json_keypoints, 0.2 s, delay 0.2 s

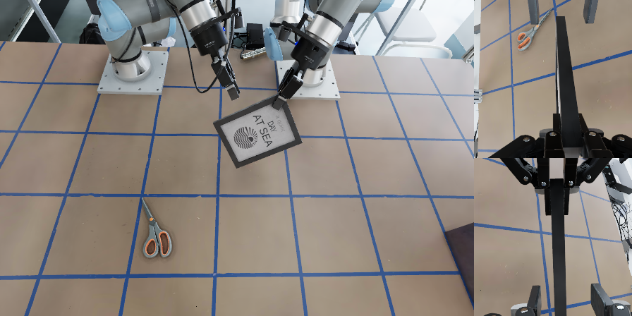R 385 40 299, 53 45 -72, 83 -9 55, 50. L 403 152 283, 46 -44 -77, -83 10 -55, 16. Camera 869 11 802, -50 5 -87, 1 100 5
{"right": {"points": [321.4, -14.1, 385.0, 356.2, 42.9, 279.4, 413.9, 36.5, 318.0]}, "left": {"points": [348.0, 205.3, 375.0, 388.4, 154.0, 272.8, 418.3, 150.4, 292.8]}}

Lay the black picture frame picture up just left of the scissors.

{"right": {"points": [347.3, 10.6, 343.4, 382.2, 67.6, 237.8, 439.8, 61.1, 276.4]}, "left": {"points": [348.5, 205.8, 375.3, 395.5, 153.7, 277.5, 412.1, 151.7, 288.6]}}
